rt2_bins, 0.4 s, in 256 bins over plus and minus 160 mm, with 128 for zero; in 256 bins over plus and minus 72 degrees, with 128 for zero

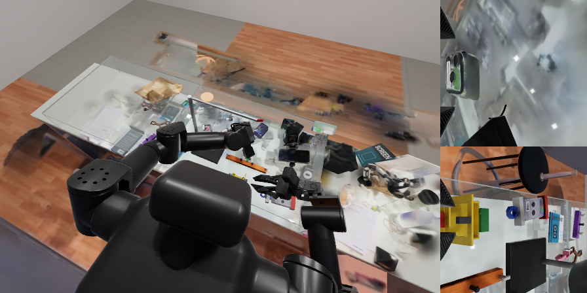R 338 -94 103, 2 82 -57, 100 -2 0, 26. L 588 144 35, 39 52 -76, -80 60 0, 68. Camera 22 -66 894, 46 21 -86, 41 -91 0

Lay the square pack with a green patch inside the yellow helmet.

0 128 128 128 128 128 128 189 133 136 118 128 128 128 84
